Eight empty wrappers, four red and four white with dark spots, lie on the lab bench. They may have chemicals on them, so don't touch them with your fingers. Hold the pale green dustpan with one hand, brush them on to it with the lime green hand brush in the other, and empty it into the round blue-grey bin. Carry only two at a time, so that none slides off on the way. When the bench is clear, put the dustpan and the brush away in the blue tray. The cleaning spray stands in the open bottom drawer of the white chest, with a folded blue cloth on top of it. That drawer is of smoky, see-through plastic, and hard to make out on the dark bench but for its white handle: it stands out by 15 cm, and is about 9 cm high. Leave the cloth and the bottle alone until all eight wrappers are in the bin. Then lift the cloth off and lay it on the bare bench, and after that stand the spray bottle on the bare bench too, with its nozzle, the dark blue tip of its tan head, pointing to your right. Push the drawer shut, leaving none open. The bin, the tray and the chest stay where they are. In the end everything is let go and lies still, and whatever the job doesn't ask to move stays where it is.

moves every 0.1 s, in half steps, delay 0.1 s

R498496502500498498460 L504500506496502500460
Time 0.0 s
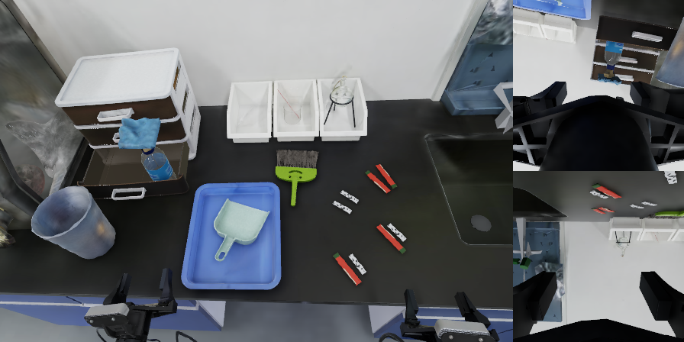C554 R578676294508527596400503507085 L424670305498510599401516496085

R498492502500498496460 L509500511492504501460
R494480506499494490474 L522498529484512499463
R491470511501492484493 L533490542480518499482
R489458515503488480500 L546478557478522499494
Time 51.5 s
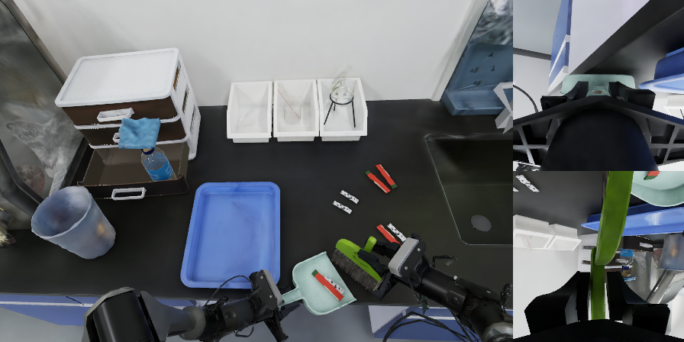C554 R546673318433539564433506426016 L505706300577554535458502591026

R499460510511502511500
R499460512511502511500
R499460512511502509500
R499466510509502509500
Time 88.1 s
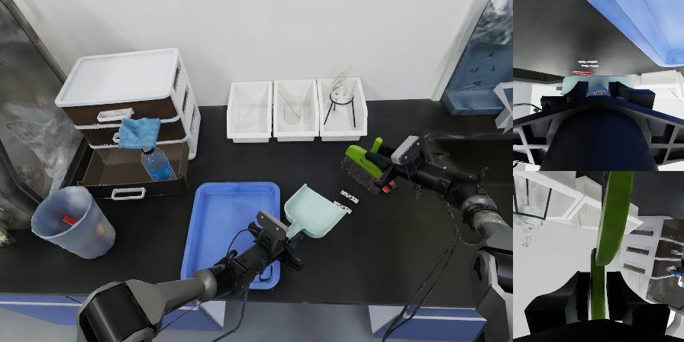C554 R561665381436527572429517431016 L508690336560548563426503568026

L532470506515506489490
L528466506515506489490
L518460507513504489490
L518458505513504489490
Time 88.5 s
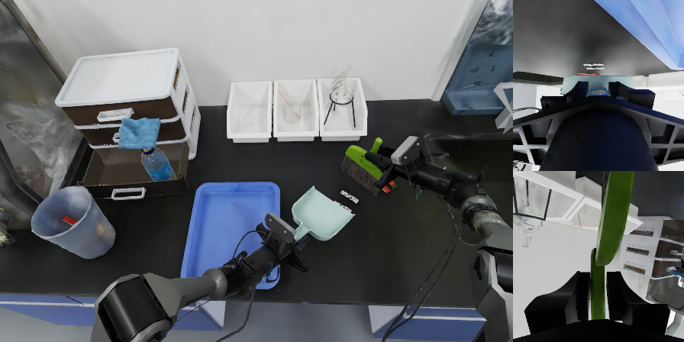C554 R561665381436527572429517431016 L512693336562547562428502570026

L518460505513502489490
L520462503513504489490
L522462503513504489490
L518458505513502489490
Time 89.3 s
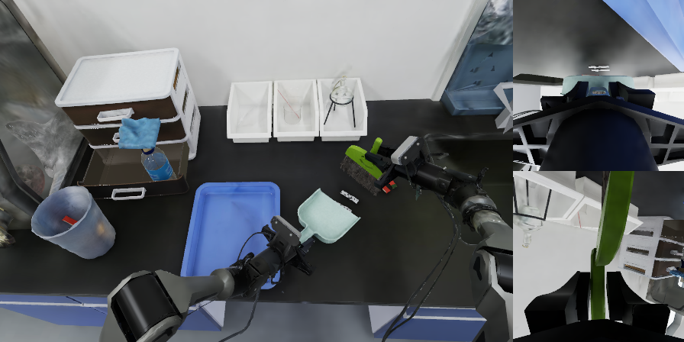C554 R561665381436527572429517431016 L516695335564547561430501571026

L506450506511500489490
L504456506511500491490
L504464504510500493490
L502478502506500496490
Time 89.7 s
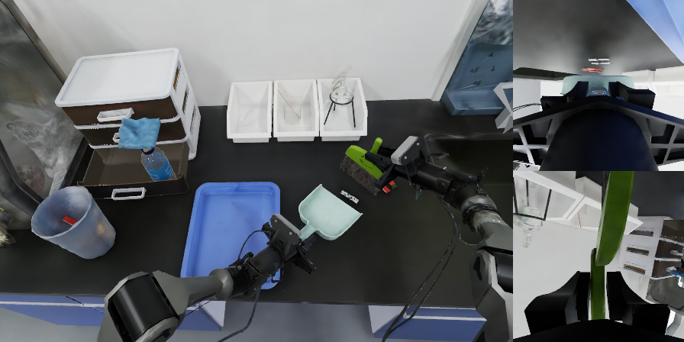C554 R561665381436527572429517431016 L516691336565542563430501572026

L500490500
hold
hold
hold
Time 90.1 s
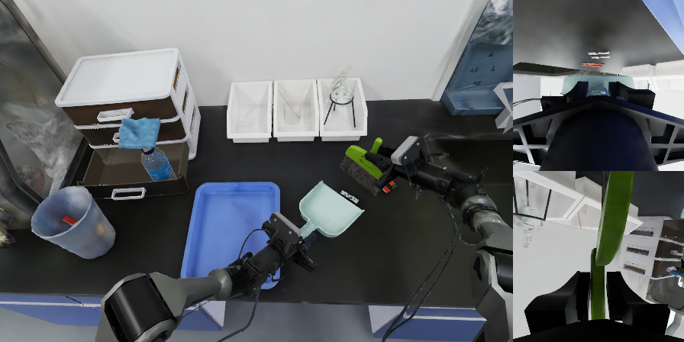C554 R561665381436527572429517431016 L517689336566540564430501572026

hold
R500514502498498500500 L500518500496500504490
R500526504494498500500 L502534502492502507490
R500540504492498503500 L502552502489502511490
R500540504490498503500 L502568502487500513490
R498536504492498501500 L500570502487500513490
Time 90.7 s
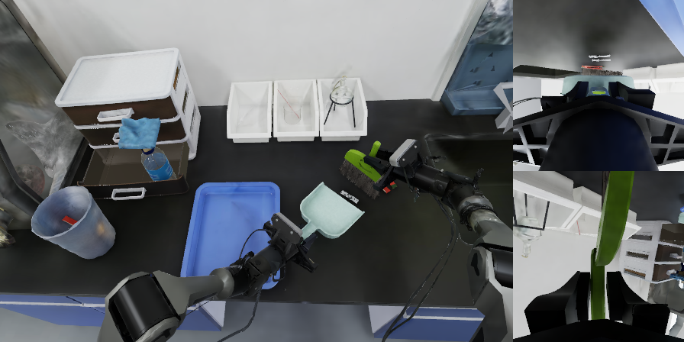C554 R561671382436530571429513431016 L517693337565543562431501572026

R498528502494498500500 L498562502487500511490
R498522502496498500500 L498550502489500511490
R500512500 L496538500491500509490
R498510500498498500500 L496536500492500507490
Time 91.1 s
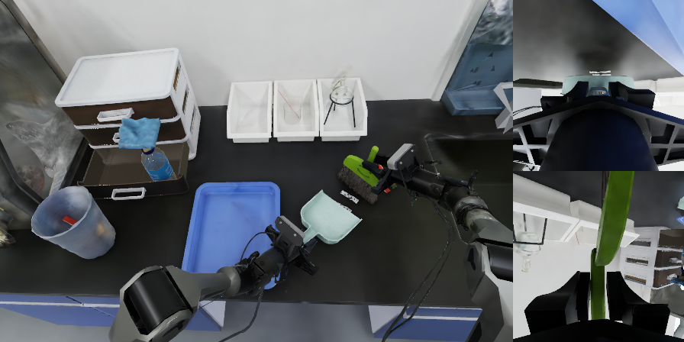C554 R561677382436532570429509430016 L518700337563549560431501572026

R498508500 L496534500492500507490
R498510500498498500500 L496536500492500507490
R498508500 L496534500492500507490
R498514500496498500500 L496534500490498507490
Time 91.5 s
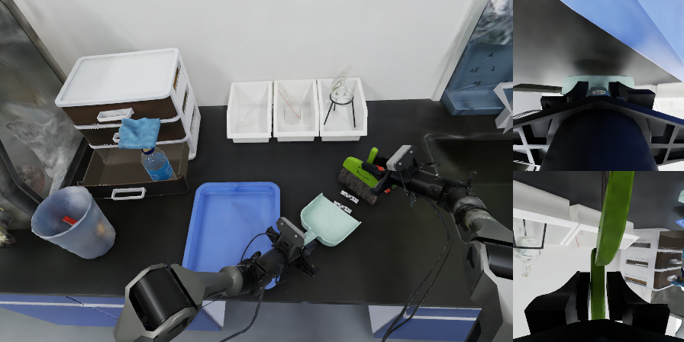C554 R561678382436532569429508430016 L518703336563551559431501572026

R498514500 L494530500492498507490
R498512500 L494526500492500507490
R498512500 L494522500494500504490
R500512498 L494520500494498504490
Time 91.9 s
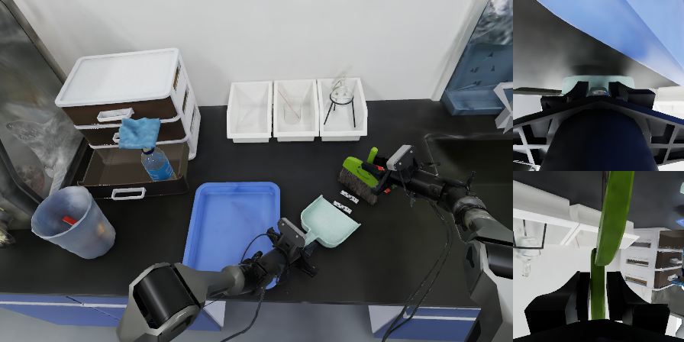C554 R561678382435532569429508430016 L518704336562552559431501572026

R500512498 L494518498494498504490
R498512498 L494518500494500504490
R498512498 L494516500
R498510498 L496510500
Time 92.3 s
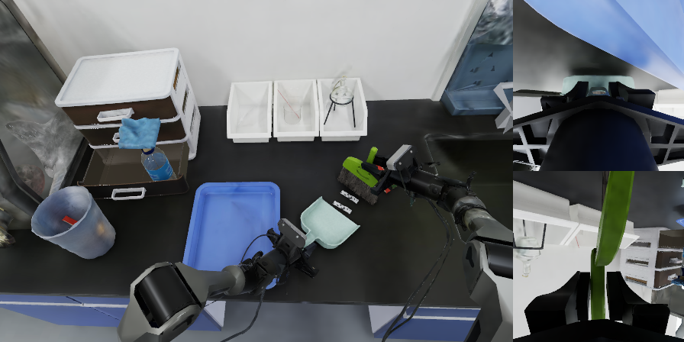C554 R561678383435532569429508430016 L518705336561554558431501572026

R500510498 L496504502
R500508498
R500508498
R500508498
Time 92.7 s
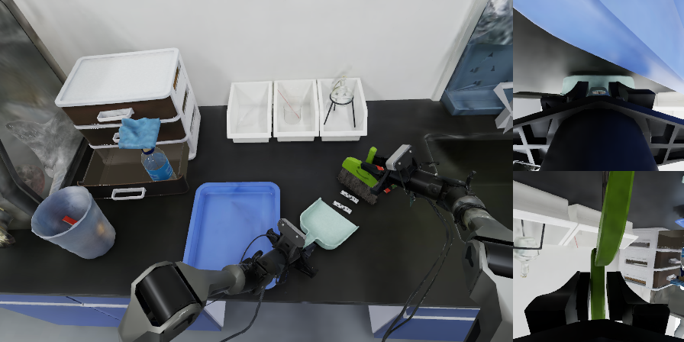C554 R560678383435532569430508429016 L517706336561554558431501572026

R500506498
R500506498
R500506498
R502506498
R502506498
R500508496500502500500
R500510496500504500500 L500500500
R495510488500506500500 L500500500498500502490
R489510483500508498500 L502500502
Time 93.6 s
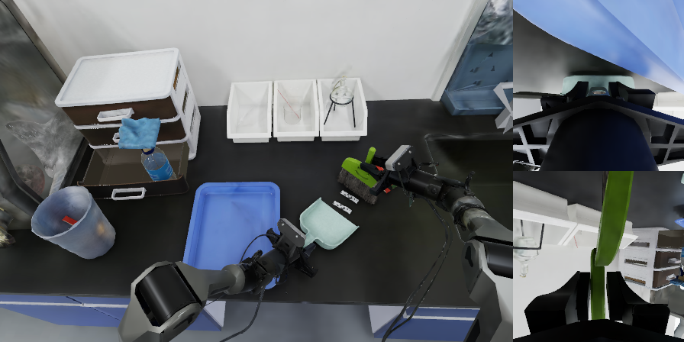C554 R559679382435531569429507430016 L517706336561555557431501572026

R484508477502508498500
R480504473502508498500
R474504472500508498500
R470504470498506498500
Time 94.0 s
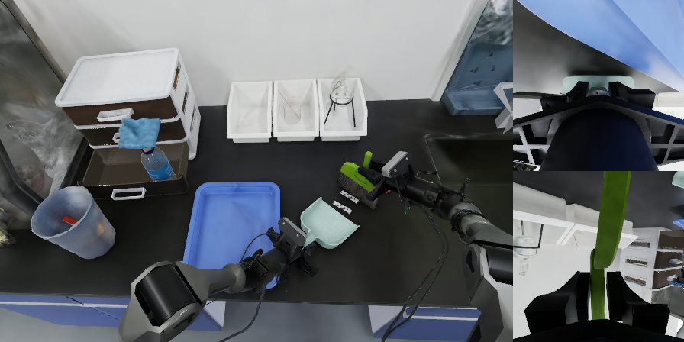C554 R558679379437531572427510432016 L518706337561555557431502572026

R474504476496510500500
R481504481496512500500
R487504487496518500500
R491504489496520500500
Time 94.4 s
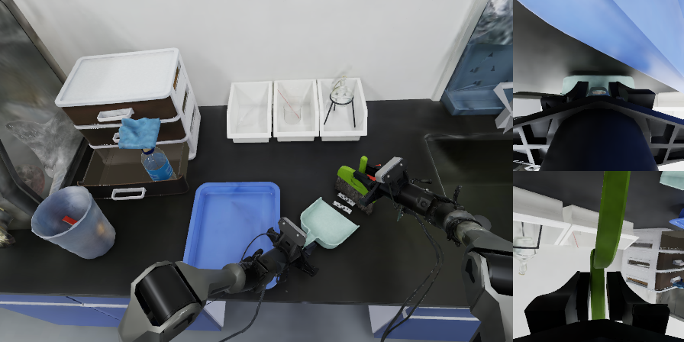C554 R554679375443531576423509437016 L518706337561555557431502572026

R491502489496518500500
R489502487498516500500
R487500485498514500500
R487500485500512500500
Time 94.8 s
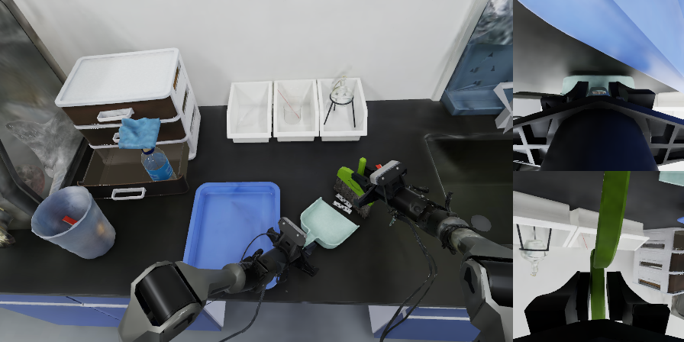C554 R553679374450532581416508446016 L518706337561555557431502572026

R487500485498512500500
R485498485500510498500
R485498485500510498500
R485498485500510498500
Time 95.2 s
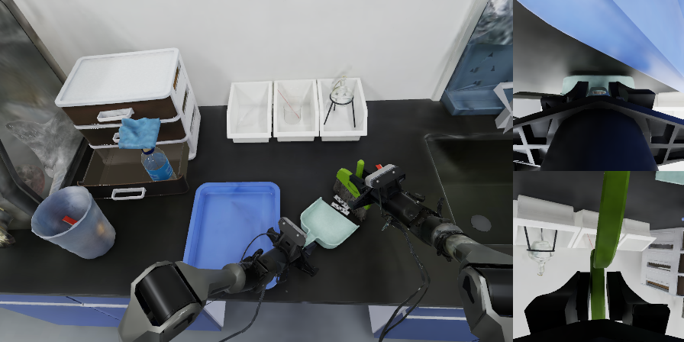C554 R552679372456533584413507452016 L518706337561555557431501572026

R485496485500510500500
R485496485500510500500
R485496485500510498500
R483494485502508498500
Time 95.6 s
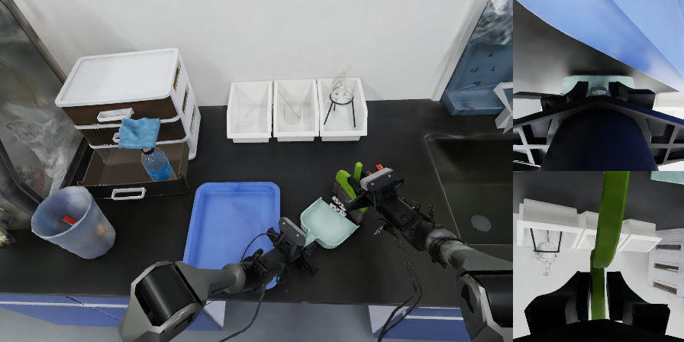C554 R551679371462533587409507458016 L518706337561555557431501572026

R485494485502508498500
R485494487502508498500
R485494487502508498500
R483494485500508500500
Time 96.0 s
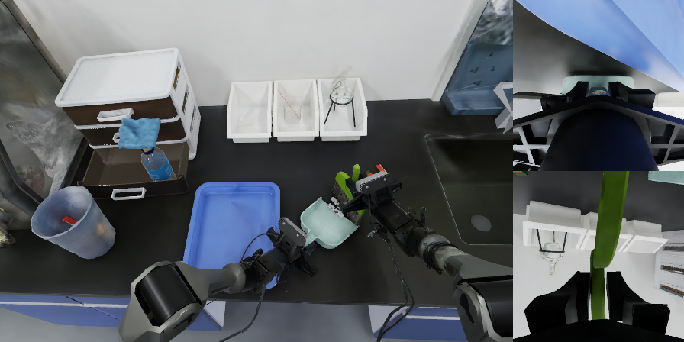C554 R549679369467533588407508463016 L518706337561555557431501572026

R483494485500508500500
R483494485500508502500
R483494485502508502500
R481494485502506502500
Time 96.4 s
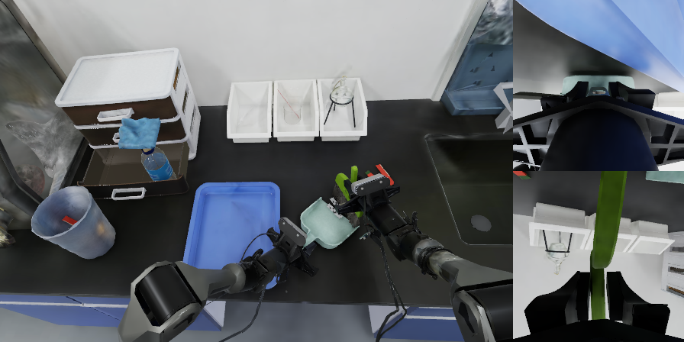C554 R548679368473534590405508469016 L518706337561555557431501572026

R481494485502506500500
R481494485502506500500
R479494485502506500500
R477494483
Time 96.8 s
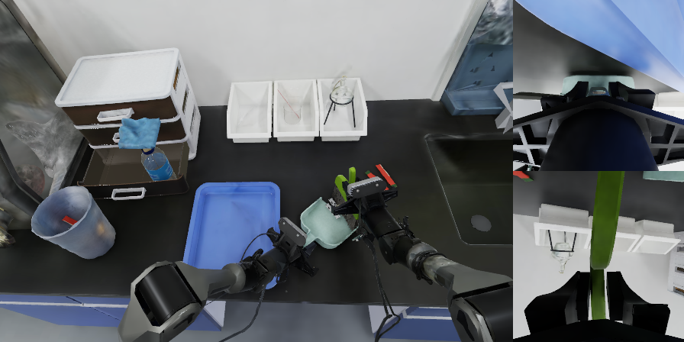C554 R547678366479534592403508475016 L517706337561555557431501572026

R465494484502496500500
R453492483502488498500
R451490483504482498500
R455490485504482498500
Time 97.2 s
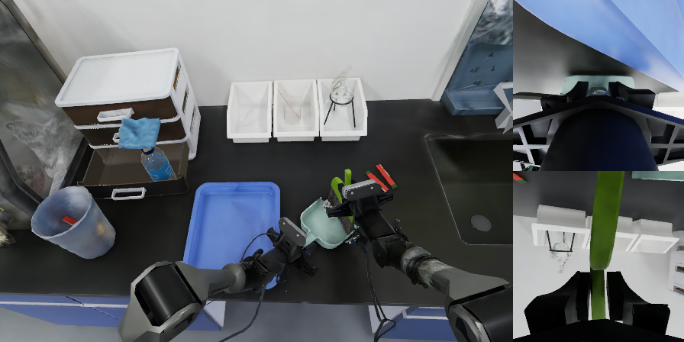C554 R544678364479534592403508475016 L517706337561555557431501572026

R467488492502484500500
R478486497502486502500
R497472512502484502500
R512460525504484502500
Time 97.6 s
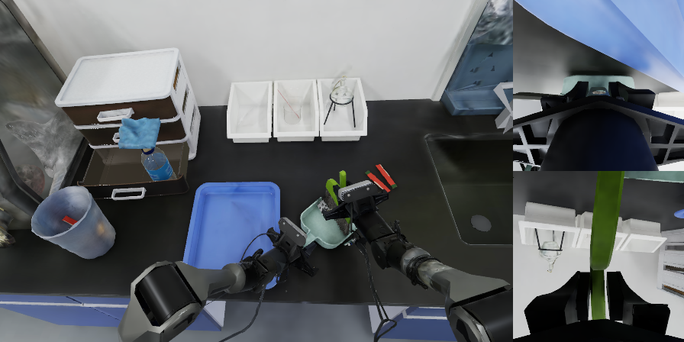C554 R541678364474534590405507470016 L517706337561555557431501572026

R510460523504486500500
R512452527508488497500
R514444529512490497500
R516440531514490499500
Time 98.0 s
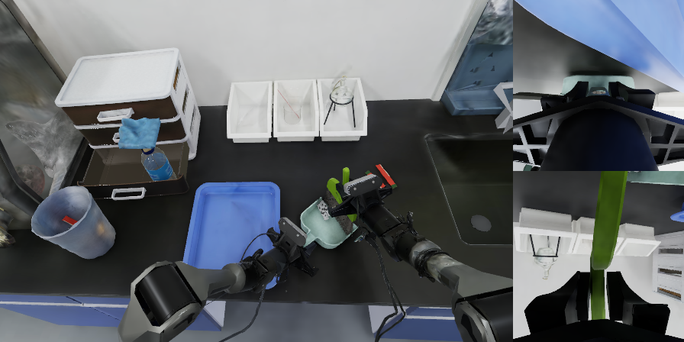C554 R543678365469539587407505464016 L517706337561555557431501572026

R512438529516490501500
R508440528516492501500
R504442524516492501500
R504442524516492501500
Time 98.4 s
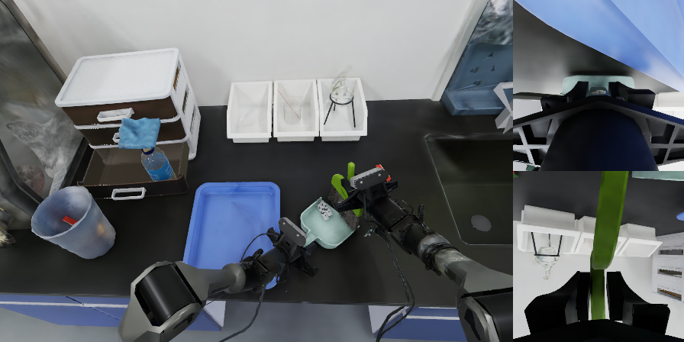C554 R546676368467540586408505462016 L517706337561555557431501572026

R506440524518492501500
R506440524516494501500
R503442522516494503500
R499444518516494503500
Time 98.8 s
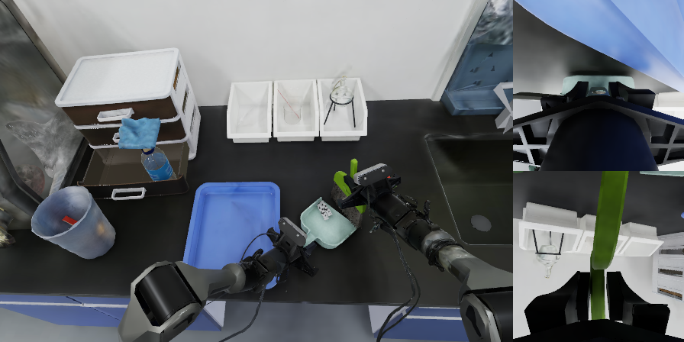C554 R548675370466540585408506460016 L517706337561555557431501572026

R497448514516494503500
R495448514516494503500
R493446514516496503500
R493446514518496503500
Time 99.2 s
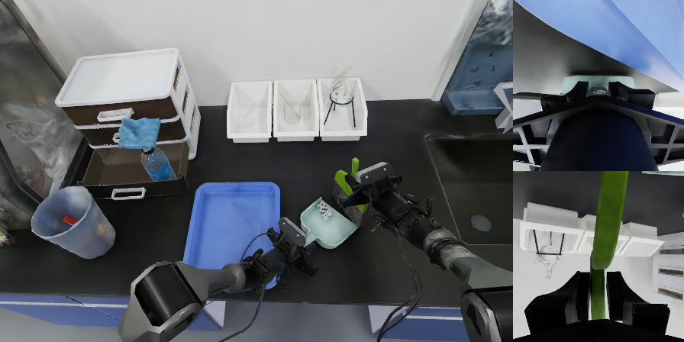C554 R549674370466540585408506460016 L517706337561555557431501572026

R493454511516496501500
R494466506512496501500
R498478502506498502500
R500484500
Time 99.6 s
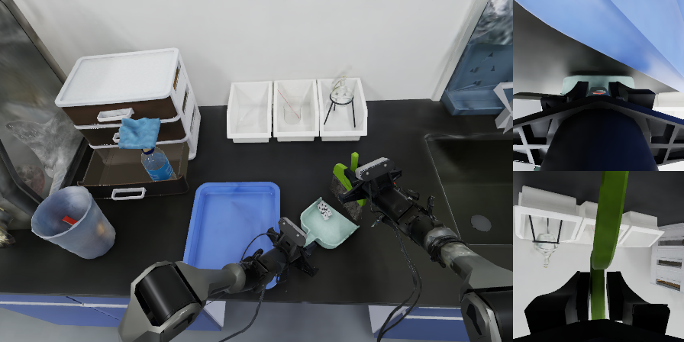C554 R548670372464535586409507459016 L517706337561555557431501572026

R500490500
R500494500
hold
hold
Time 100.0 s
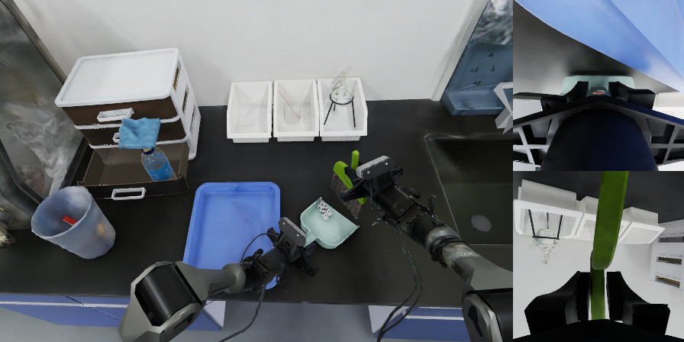C554 R548669372463534587409508459016 L517706337561555557431501572026

hold
R504500504 L500494498502500498490
R507498508502500498500 L498486498506500496490
R517492519504502496500 L496458500509500489490
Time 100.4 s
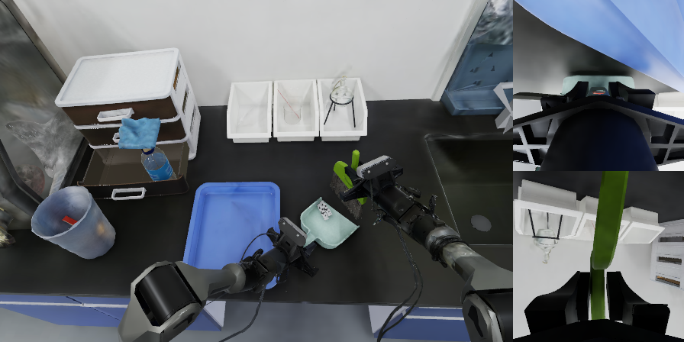C554 R548668372463533587409508459016 L517706337561555557431501572026

R524490526506502496500 L494430504513498485490
R530494530504502496500 L491404509513496483490
R530502532502502496500 L485388515513496483490
R530506530500502496500 L479390517511494485490
